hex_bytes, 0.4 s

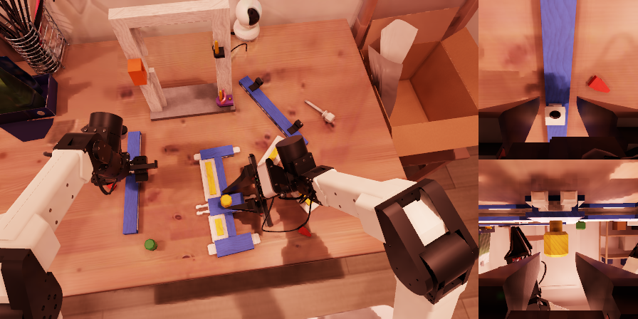R -19 693 205, -92 33 -20, 21 -1 -98, 39. L -271 720 271, -3 98 17, -99 -1 -11, 48. Camera 752, 0 91 40, 100 0 0

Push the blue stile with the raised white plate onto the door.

8797FC86A80080080091481B7FE8A9800800800730
